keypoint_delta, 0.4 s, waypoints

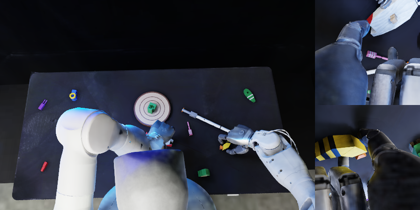R 290 1219 275, -23 97 -13, 48 0 -88, 30, tips -47 -75 201, -46 -115 201, -26 -75 100, -5 -78 94, 13 -85 83. L 25 1158 295, -1 100 5, 25 -5 97, 48, tips -48 68 198, -47 125 199, -25 76 99, -4 79 94, 15 84 84. Camera 1231, -1 93 36, 100 1 0

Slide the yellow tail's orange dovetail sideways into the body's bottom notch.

R500500500514500473485500527t503494498i503508498 L500500500501500504499500496t500500500i500499500
